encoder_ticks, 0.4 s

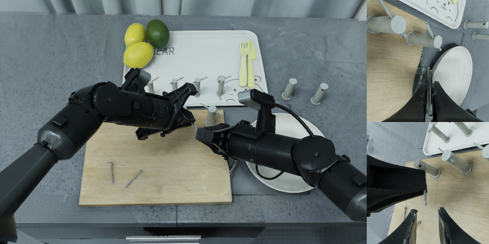R joints 29 82 -54 69 27 -28, 316 -22 136, 47 72 -51, 27 -66 -70, 19. L joints -26 94 -78 -39 45 -30, 354 16 133, 32 -64 -70, 26 -65 72, 3. Camera 5 11 705, 51 2 -86, 3 -100 -1
2382,2983,1428,2831,2354,1729,19,1753,3119,1159,1600,2557,1711,3

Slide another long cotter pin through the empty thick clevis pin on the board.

2390,2995,1418,2828,2348,1736,19,1753,3119,1159,1600,2557,1711,0
